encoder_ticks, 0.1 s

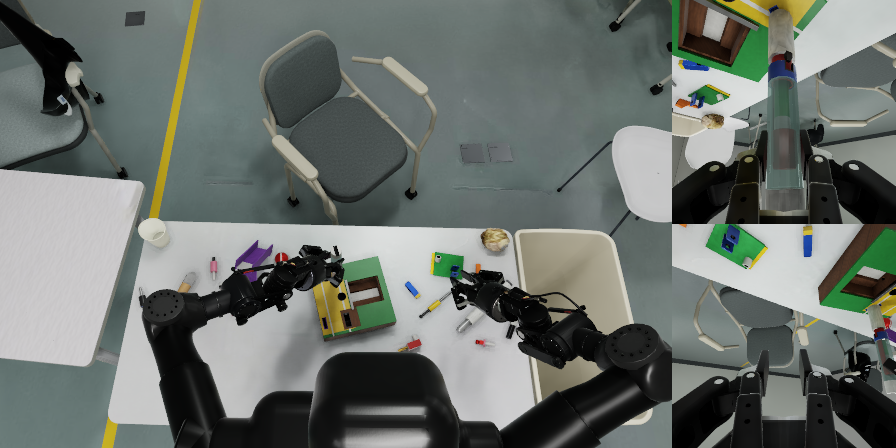R joints 107 -58 -60 108 -76 -13 -3, 392 -252 261, 58 38 -72, -55 83 -1, 30. L joints -69 24 -7 -90 89 -27 24, 446 57 207, 54 -45 -71, 65 76 2, 29. Camera 28 29 1372, 41 3 -91, 6 -100 0
3263,1393,1371,3280,1187,1905,2015,30,1261,2319,1972,1030,3062,1738,2324,29

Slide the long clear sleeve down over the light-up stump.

3263,1393,1371,3280,1187,1905,2015,30,1268,2313,1978,1039,3068,1743,2319,0
